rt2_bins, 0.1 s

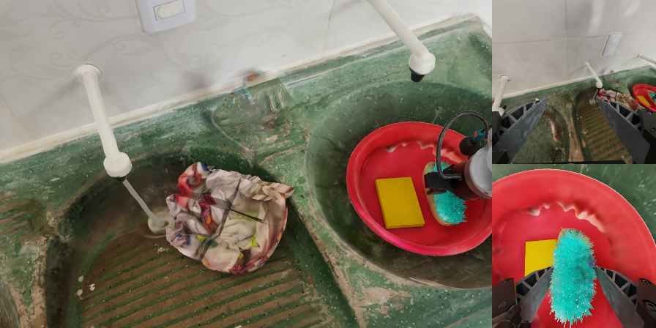R 345 -467 -60, 27 -12 -96, -39 -92 1, 58. L 357 288 335, 78 -25 -58, -29 -96 2, 83. Camera 114 36 729, 47 -19 -86, -37 -93 0

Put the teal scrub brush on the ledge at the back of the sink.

0 131 139 141 128 125 128 199 128 128 128 128 128 128 0
